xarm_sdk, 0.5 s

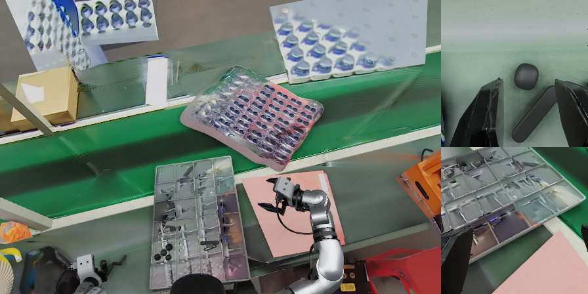R 346 -196 212, 37 78 -50, 90 -44 -1, 80. L 176 389 42, 58 11 -81, 19 -98 1, 37. Camera 63 -43 1138, 45 -2 -90, -7 -100 -1
right.set_servo_cartesian([346.2, -195.8, 211.9, -179.0, -59.8, 63.3])
right.set_gripper_position(848)
left.set_servo_cartesian([176.1, 388.8, 41.8, 179.4, -36.0, 11.4])
left.set_gripper_position(391)

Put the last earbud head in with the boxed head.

right.set_servo_cartesian([346.3, -195.9, 211.8, -179.0, -59.7, 63.3])
left.set_servo_cartesian([187.1, 390.4, 22.7, 179.9, -27.5, 10.8])
left.set_gripper_position(398)
